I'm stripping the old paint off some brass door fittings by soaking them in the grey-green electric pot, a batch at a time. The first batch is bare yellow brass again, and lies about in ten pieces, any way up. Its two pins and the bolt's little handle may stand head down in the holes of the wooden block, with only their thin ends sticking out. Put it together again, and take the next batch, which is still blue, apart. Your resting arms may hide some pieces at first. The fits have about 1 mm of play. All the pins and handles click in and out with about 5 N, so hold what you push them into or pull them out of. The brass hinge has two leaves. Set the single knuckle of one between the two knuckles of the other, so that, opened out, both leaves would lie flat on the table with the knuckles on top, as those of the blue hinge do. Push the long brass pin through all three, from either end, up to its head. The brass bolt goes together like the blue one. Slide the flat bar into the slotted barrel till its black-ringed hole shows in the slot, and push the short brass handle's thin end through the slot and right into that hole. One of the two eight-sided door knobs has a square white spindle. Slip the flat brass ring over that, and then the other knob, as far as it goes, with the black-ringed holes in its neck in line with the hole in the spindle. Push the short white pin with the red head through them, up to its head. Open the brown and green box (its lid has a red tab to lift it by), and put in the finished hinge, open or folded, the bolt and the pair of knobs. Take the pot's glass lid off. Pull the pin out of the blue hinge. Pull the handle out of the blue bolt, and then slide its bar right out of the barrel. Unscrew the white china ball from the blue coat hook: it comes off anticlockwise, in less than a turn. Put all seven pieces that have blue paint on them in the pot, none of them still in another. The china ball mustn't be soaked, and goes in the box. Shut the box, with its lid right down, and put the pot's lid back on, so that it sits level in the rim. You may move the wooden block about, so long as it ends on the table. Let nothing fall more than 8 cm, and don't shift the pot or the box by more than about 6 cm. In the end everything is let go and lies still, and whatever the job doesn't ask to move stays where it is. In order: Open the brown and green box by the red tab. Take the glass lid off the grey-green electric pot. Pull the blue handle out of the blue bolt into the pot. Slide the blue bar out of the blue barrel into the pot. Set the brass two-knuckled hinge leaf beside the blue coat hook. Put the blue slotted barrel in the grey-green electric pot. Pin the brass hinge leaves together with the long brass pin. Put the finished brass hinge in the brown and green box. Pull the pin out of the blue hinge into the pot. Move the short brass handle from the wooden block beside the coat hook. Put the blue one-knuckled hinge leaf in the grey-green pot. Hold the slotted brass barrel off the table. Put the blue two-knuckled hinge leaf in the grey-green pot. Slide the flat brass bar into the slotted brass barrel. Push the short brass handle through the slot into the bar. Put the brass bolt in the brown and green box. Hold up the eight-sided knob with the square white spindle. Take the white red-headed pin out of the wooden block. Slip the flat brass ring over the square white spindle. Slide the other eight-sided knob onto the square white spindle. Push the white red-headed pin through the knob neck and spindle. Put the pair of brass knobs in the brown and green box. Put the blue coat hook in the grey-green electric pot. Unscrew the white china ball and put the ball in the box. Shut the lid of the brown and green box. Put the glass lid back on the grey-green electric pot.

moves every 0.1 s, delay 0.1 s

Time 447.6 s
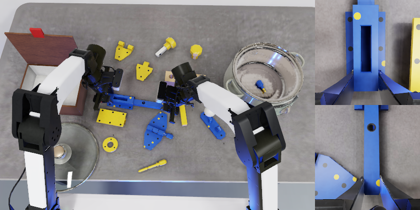C566 R505719346452587508515499599019 L459718353527596496482501402028

R509499498
R507497499
R504497500
R501497500
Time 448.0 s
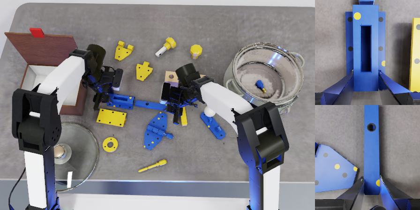C566 R508720346453588508515499599019 L459718353527596496482501402028

R500497500
R500497500
R500497500
R499498500
R499498500
R499498501
R498498501
R498499500
R498499500
hold
